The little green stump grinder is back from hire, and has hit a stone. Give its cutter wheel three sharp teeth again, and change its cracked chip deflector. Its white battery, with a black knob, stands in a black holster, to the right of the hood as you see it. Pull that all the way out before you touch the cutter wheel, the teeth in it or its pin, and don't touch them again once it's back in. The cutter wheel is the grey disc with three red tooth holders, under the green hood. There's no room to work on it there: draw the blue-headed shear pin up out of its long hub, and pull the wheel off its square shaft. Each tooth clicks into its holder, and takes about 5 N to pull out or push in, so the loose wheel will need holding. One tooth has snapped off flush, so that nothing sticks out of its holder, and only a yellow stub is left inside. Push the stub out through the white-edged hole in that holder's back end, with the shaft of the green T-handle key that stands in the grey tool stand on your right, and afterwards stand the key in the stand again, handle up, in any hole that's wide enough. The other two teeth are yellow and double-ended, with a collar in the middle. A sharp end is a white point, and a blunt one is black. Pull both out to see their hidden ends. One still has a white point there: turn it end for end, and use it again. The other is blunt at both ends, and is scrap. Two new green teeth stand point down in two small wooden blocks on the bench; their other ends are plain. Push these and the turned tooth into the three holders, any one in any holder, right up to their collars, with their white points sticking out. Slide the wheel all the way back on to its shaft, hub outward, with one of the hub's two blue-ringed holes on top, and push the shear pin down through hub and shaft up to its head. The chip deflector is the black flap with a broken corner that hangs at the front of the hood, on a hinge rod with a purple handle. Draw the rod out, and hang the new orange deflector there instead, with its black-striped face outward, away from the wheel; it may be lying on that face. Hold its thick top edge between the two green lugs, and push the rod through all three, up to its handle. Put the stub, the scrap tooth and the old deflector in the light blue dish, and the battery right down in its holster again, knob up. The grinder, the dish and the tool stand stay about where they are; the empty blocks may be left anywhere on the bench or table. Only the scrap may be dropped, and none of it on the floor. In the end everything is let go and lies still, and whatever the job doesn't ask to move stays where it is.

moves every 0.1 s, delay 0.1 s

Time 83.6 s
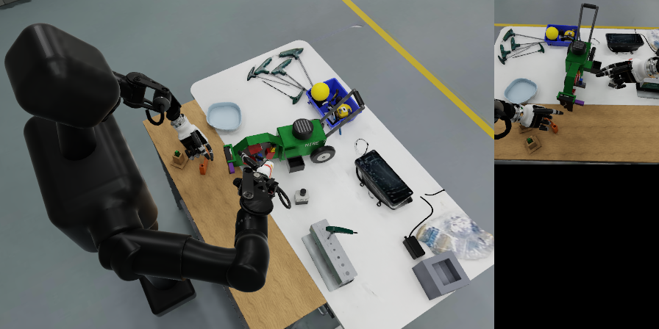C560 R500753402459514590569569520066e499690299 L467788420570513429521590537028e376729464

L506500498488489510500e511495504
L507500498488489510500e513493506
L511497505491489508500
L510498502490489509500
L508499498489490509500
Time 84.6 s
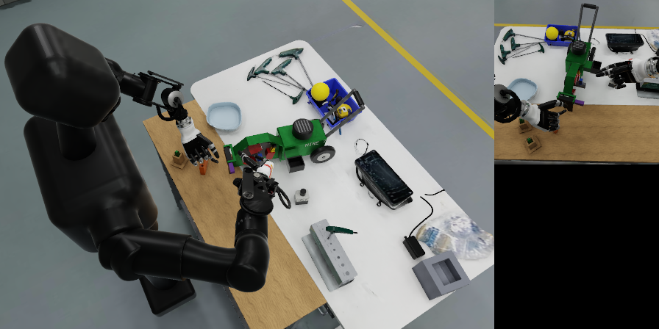C560 R500753402459514590569569520066e499690299 L473787418586515452483599501028e384728464

L507498504497496503500
L503499502
hold
hold
L506501499
L511502499
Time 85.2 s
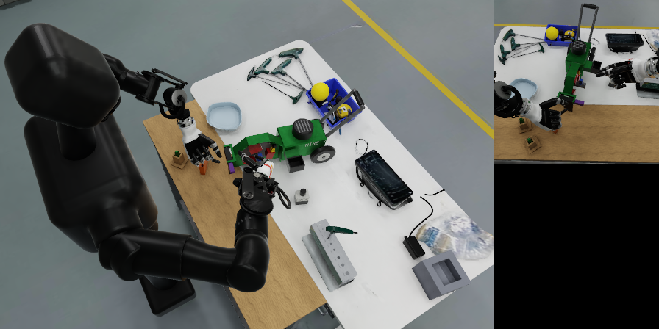C560 R500753402459514590569569520066e499690299 L475787419588517456479598495028e387726465

L512502499
L507501499e512491504
L505500499e512488505
L510496504
L509499503
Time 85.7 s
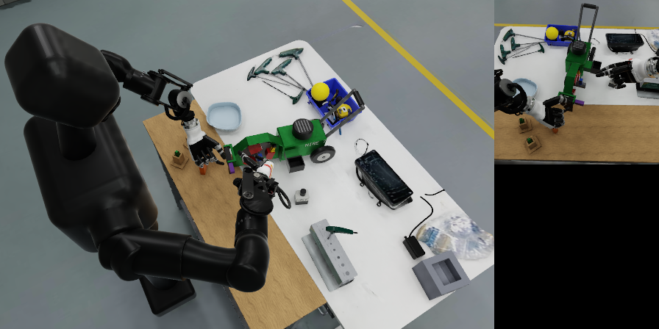C560 R500753402459514590569569520066e499690299 L480788419588517456479598495028e393724466

L506501499
L506501498e512490502
L506501498e514487503
L509495504
L504496502
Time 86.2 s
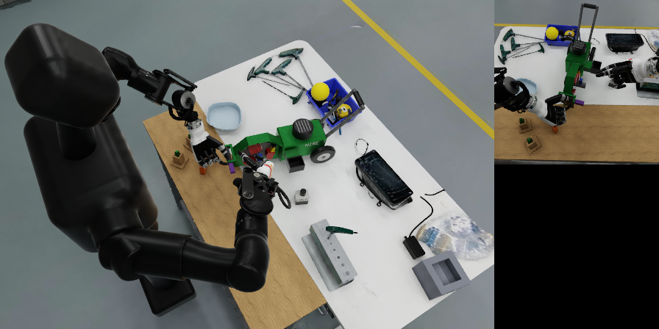C560 R500753402459514590569569520066e499690299 L482789419588517455479598495028e397722466

L500499500500500500468
L500500500500500500468
L500500500500500500490
L500500500500500500490
L500500500500500500490
